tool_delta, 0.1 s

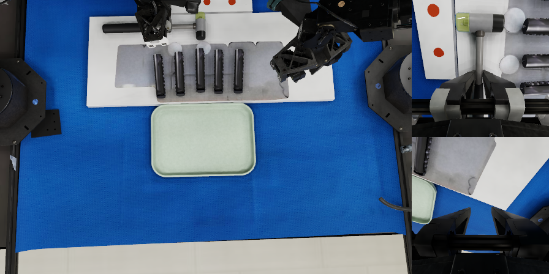R 205 819 297, 3 100 -9, 90 1 44, 36. L -93 895 435, 26 97 1, 5 0 -100, 9. Camera 925, 0 98 19, 100 0 0

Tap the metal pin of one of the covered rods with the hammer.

R508488494501499481499 L495500483500499497491
